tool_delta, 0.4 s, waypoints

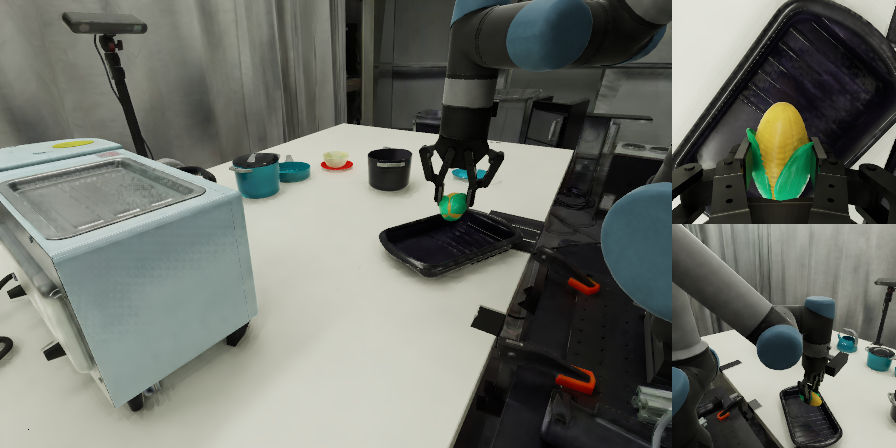R 201 252 587, -2 100 -3, 92 1 -39, 37. Camera 348, -1 45 89, 100 3 0

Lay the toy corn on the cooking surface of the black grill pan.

R501500553500500500463
